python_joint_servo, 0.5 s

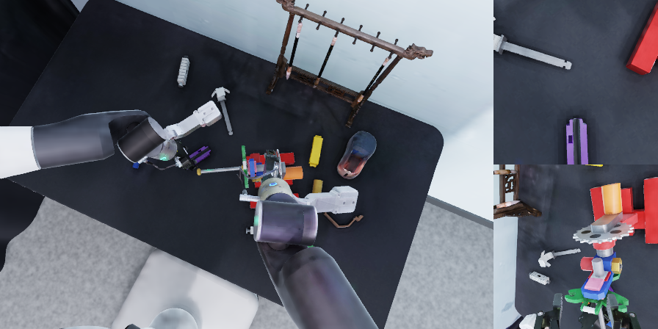R joints 134 28 -134 -102 -127 -25 -32, 492 -53 284, 42 27 -87, -81 -31 -49, 49. L joints -79 42 98 -88 -115 53 32, 473 168 72, 22 -13 -97, -47 -88 1, 39. Camera 321 -96 1029, 21 11 -97, 48 -88 0
right.servo_j([2.335, 0.493, -2.342, -1.776, -2.224, -0.430, -0.561])
right.gripper.move(0.049)
left.servo_j([-1.374, 0.735, 1.708, -1.542, -2.000, 0.929, 0.559])
left.gripper.move(0.039)

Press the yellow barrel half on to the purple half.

right.servo_j([1.987, 0.531, -2.217, -1.418, -1.979, -0.623, -0.410])
left.servo_j([-1.419, 0.729, 1.769, -1.543, -2.020, 0.901, 0.542])
left.gripper.move(0.041)
